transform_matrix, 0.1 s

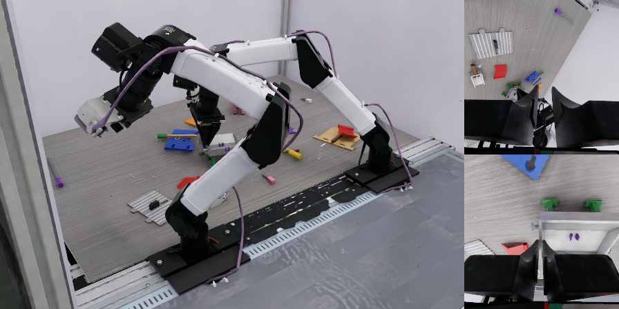R 320 73 72, 22 7 -97, -19 -97 -11, 4. L 178 364 285, 58 22 -79, 71 34 61, 22. Camera -726 720 745, 71 -50 -50, -58 -82 0
right matrix: 0.955 -0.193 0.225 0.320 -0.213 -0.975 0.069 0.073 0.206 -0.114 -0.972 0.072; gripper: 0.004
left matrix: -0.402 0.711 0.577 0.178 0.915 0.342 0.216 0.364 -0.044 0.615 -0.788 0.285; gripper: 0.022

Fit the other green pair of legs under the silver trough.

right matrix: 0.960 -0.185 0.211 0.313 -0.182 -0.983 -0.035 0.051 0.214 -0.005 -0.977 0.062; gripper: 0.000
left matrix: -0.406 0.744 0.530 0.166 0.911 0.374 0.173 0.353 -0.070 0.553 -0.830 0.275; gripper: 0.021
